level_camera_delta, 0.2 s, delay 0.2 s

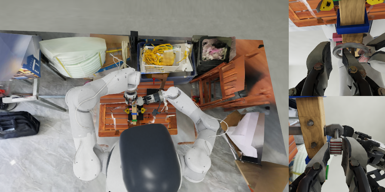R -40 1060 290, -96 1 -27, -1 -100 -1, 18. L -91 1061 295, -8 94 -33, 99 4 -11, 15. Camera 1325, 0 95 30, 100 0 0

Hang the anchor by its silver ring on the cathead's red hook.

R500500500500500500486 L498501501500500501485
